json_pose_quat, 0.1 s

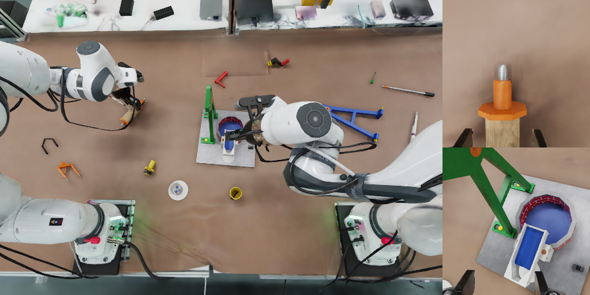R 271 -11 240, 28 38 -88, 29 -91 -30, 58. L 499 452 57, 1 0 -100, -55 -84 -1, 57. Camera -10 28 930, 33 2 -94, 0 -100 -3
{"right": {"position": [0.271, -0.011, 0.240], "rotation": [0.178, -0.962, -0.118, -0.168], "gripper": 0.058}, "left": {"position": [0.499, 0.452, 0.057], "rotation": [0.002, -0.958, 0.287, -0.003], "gripper": 0.057}}

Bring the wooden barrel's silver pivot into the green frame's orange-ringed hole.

{"right": {"position": [0.271, -0.012, 0.240], "gripper": 0.059}, "left": {"position": [0.501, 0.451, 0.046], "rotation": [0.004, -0.960, 0.282, -0.002], "gripper": 0.056}}
